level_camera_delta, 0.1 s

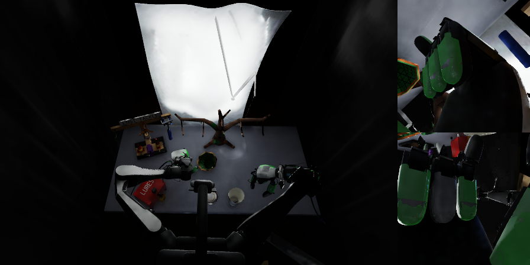R 304 1134 400, -53 48 -70, 76 -8 -64, 50, tips 37 111 70, 42 35 76, 23 75 5, 37 73 -8, 46 76 -27. L -73 1213 570, 43 90 4, -37 13 92, 46, tips 19 -108 83, 22 -37 85, 17 -74 18, 35 -74 8, 51 -73 -3. Camera 1291, 0 83 56, 100 0 0

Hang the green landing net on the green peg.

R500500500500500500506t500500500i500500500 L503505497497496496506t500500500i500499500m500500500
